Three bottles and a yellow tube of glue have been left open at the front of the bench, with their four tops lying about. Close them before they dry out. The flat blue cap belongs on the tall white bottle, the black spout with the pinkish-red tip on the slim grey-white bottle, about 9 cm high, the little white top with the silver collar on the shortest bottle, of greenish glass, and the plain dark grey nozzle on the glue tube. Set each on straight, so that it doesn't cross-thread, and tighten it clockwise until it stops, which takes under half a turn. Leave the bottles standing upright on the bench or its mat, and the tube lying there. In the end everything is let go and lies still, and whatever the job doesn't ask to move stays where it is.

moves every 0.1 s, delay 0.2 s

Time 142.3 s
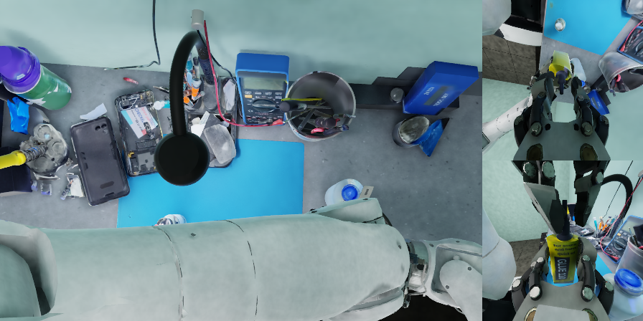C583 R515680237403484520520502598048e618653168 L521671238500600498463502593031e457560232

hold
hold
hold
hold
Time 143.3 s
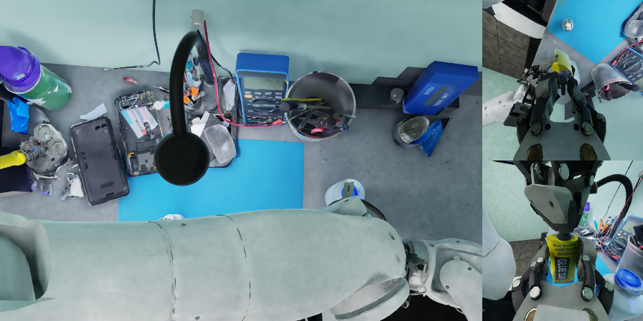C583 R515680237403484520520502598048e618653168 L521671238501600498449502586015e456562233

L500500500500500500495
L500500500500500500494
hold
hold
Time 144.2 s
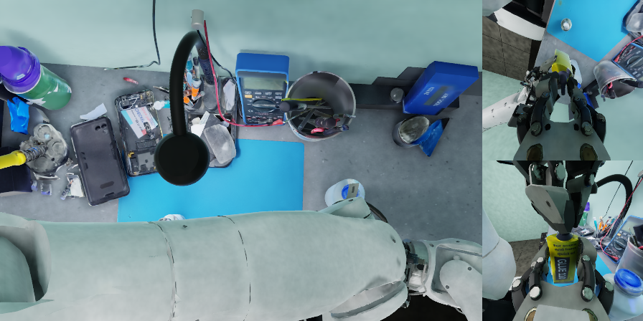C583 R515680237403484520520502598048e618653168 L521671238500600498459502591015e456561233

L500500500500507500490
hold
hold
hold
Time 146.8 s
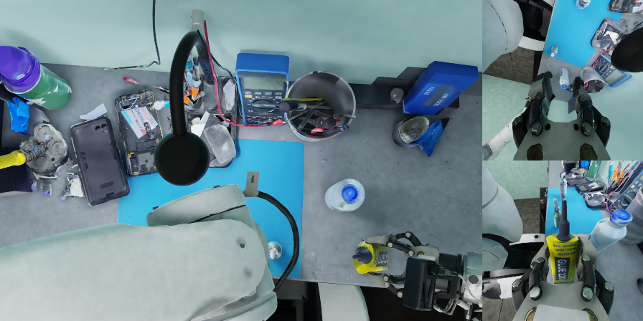C583 R540696231408536515515498599048e634617179 L490649240500600498464502593038e423549220

R527511516499497485490e499475522 L475493502
R521511510499497488490 L481495502e478506494
R520510512499498489490 L485496502e482507496
R525513516499498485490 L484497501
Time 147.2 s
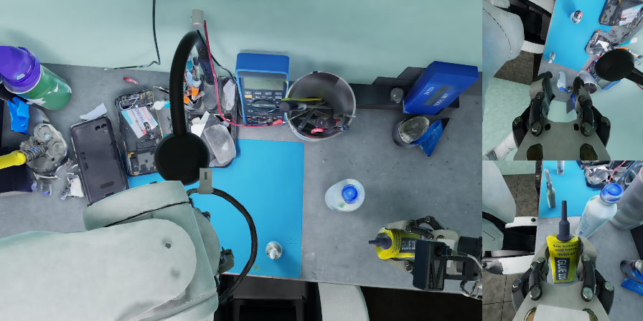C583 R549699237415552511510495599048e634607186 L480646240500600499464501593038e413549215

R520509516500499489490 L488498501
R519510515500498489490 L495499501
R524516518499497486490
R518512514499498489490
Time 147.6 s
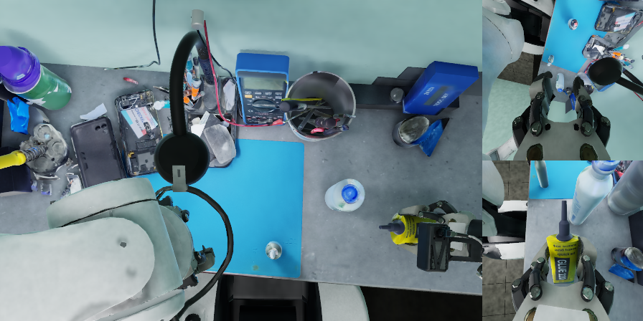C583 R557703242424564509507494600048e633605188 L475645240500600498464501593038e407551213

R517514513499498488490
R521517517500498486490
R517513515500498489490
R514514511499499490490
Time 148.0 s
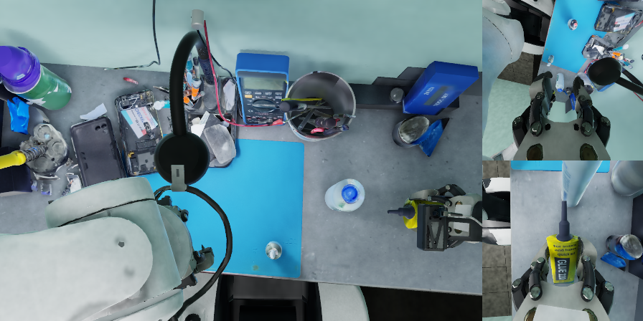C583 R564708249436577507504494600048e631601197 L475645241500600498464501593038e407551212

R513515511500499490490
R512514511500499491490
R508510506499500494490
R506509504500500495490
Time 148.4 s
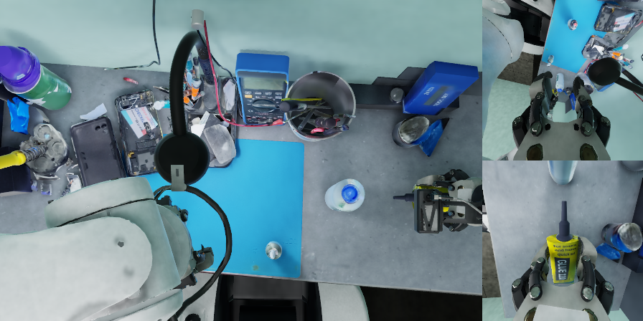C583 R571714255449586507501492600048e627598206 L475645241500600499464501593038e407551212

R505510503500500495490
R504509503499499496490
R503507503500499497490
R503505502e500504502
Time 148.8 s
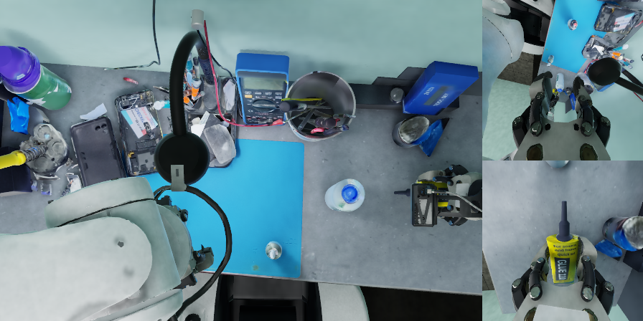C583 R573718258456590507500492600048e625598211 L475645241500600499464501593038e407551212

R502505501499500498490
R502506501
R502507500500500498490
R502507500500500497490
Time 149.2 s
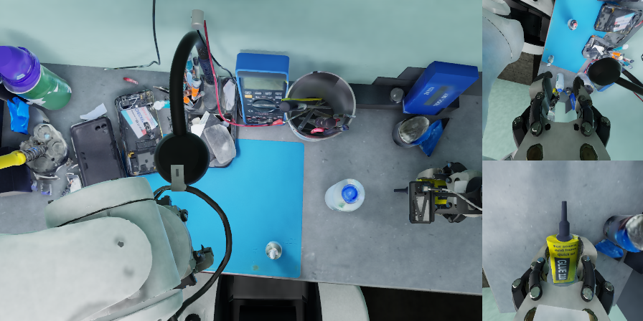C583 R574720259458591507499492600048e624599213 L475645241500600499464501593038e407551212

R501505500
R500502500
hold
hold
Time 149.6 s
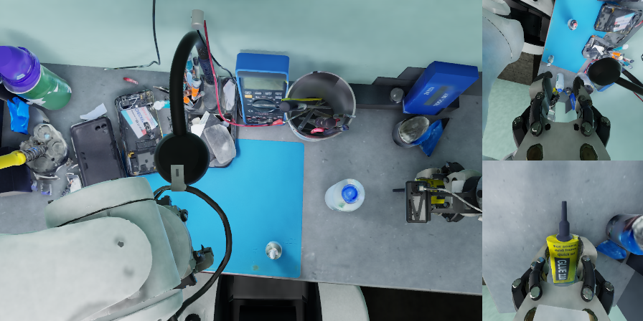C583 R575722259461592506499493600048e623599214 L475645241500600499464501593038e407551212

hold
R500501500500500500518
R500501500500500500518
R500500500500500500514
hold
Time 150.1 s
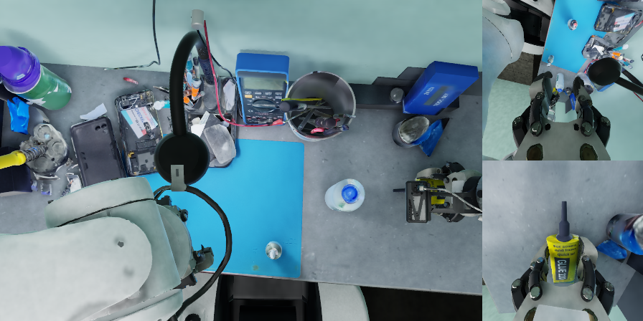C583 R575722259461592506499493600056e623599214 L475645241500600499464501593038e407551212

hold
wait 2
R502493500
R504486499
R508474499
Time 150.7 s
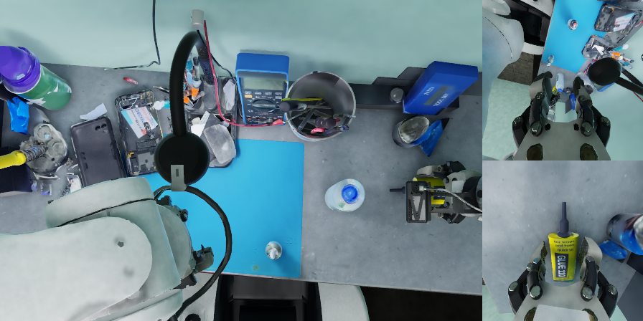C583 R575722259461592506499493600064e623599215 L475645241500600499464501593038e407551212

R510465498
R512457500
R512453500
R510458502e509495465
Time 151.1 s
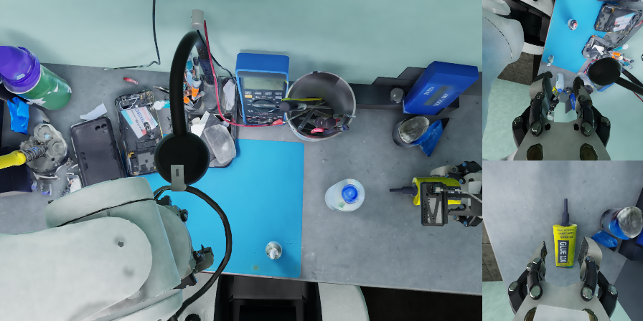C583 R578713258461592505499494600064e627596207 L475645241500600499464501593038e407551212

R508464503e504491475
R504480502
R501493502
hold
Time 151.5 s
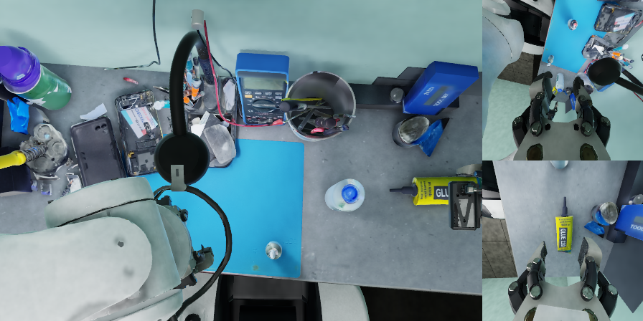C583 R583696257461592506499493600064e630592194 L475645241500600499464501593038e407551212

hold
hold
hold
hold
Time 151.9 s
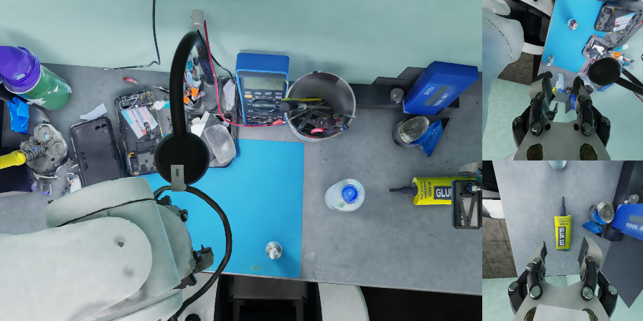C583 R583695258461592507499492600064e630591193 L475645241500600499464501593038e407551212

hold
hold
hold
hold
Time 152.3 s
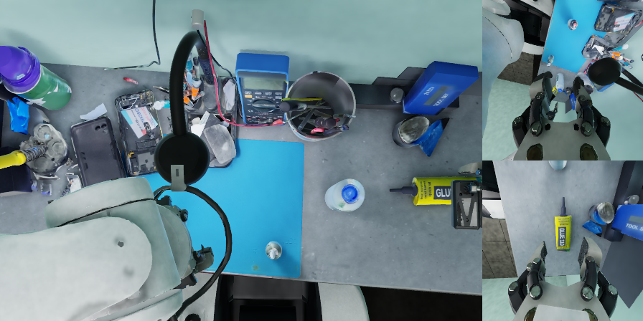C583 R583695258461592507499492600064e630591193 L475645241500600499464501593038e407551212

hold
hold
hold
hold
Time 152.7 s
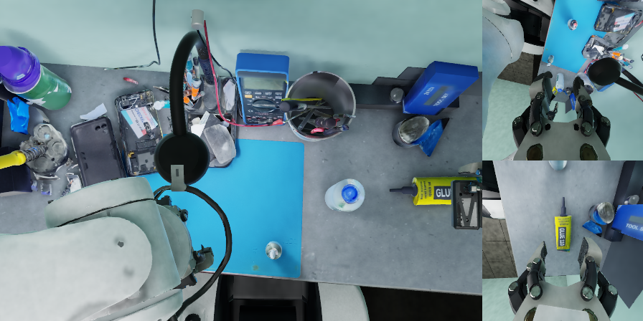C583 R583695258461592507499492600064e630591193 L475645241500600499464501593038e407551212

done
